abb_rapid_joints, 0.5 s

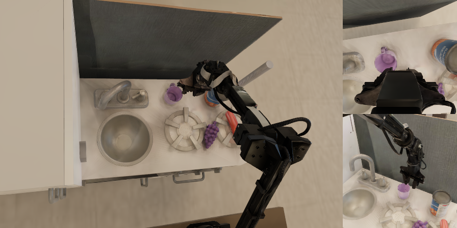R joints -4 43 -3 2 49 2, 399 -27 97, 2 0 -100, -12 -99 0, 26. Camera 149 250 765, 25 -30 -92, -7 -96 29
MoveAbsJ [-4.1,42.6,-2.5,1.9,49.2,1.5], vmax, fine, tool0;
g_MoveTo 26.3;

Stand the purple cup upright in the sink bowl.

MoveAbsJ [-3.1,46.3,-4.0,1.9,48.3,4.4], vmax, fine, tool0;
g_MoveTo 26.2;
